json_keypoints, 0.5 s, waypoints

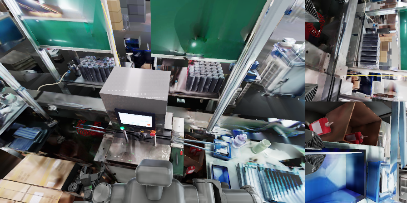R 202 -494 67, 78 -9 -62, -13 -99 -1, 7. L 237 442 329, 93 25 -26, 26 -96 0, 105. Camera -106 -2 1402, 66 3 -75, 3 -100 -1
{"right": {"points": [108.7, -482.7, 140.9, 204.1, -480.4, 66.9, 200.7, -507.5, 66.6]}, "left": {"points": [125.6, 411.0, 360.1, 253.9, 381.2, 328.9, 220.7, 501.9, 328.5]}}

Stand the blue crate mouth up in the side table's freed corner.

{"right": {"points": [108.9, -484.1, 131.0, 203.7, -486.0, 56.8, 201.2, -505.9, 56.7]}, "left": {"points": [125.5, 411.2, 359.6, 253.8, 381.3, 328.4, 220.7, 502.1, 328.0]}}
